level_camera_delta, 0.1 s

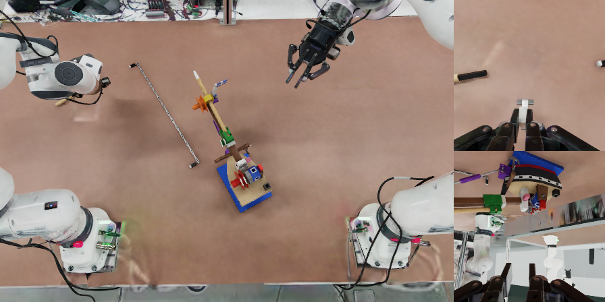R 190 668 458, -55 40 -74, 81 3 -59, 22. L -540 959 626, -23 87 43, 89 1 46, 9. Camera 1042, -1 94 34, 100 1 0

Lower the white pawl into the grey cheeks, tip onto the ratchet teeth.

R500500500500500500499 L509461468495500497491
